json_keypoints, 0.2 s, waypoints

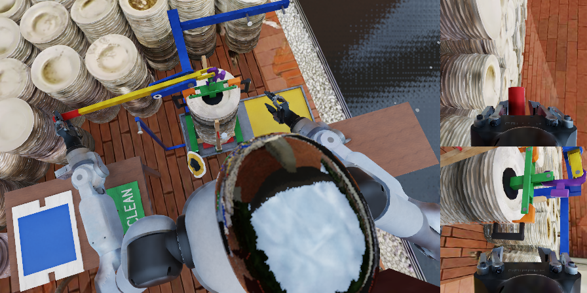R 378 -223 611, 85 27 -45, 44 7 89, 59. L 527 537 622, 94 30 -16, 13 12 98, 34. Camera 50 58 1474, 22 -6 -97, -28 -96 0
{"right": {"points": [275.5, -254.4, 664.3, 360.5, -225.4, 575.4, 395.7, -219.8, 646.0]}, "left": {"points": [414.0, 501.8, 641.1, 530.6, 540.5, 648.5, 523.5, 534.1, 595.1]}}

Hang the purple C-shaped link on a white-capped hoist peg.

{"right": {"points": [287.6, -233.9, 659.0, 379.3, -197.9, 579.7, 408.2, -196.3, 653.8]}, "left": {"points": [413.9, 501.9, 641.4, 530.4, 540.5, 648.1, 523.4, 534.2, 595.9]}}
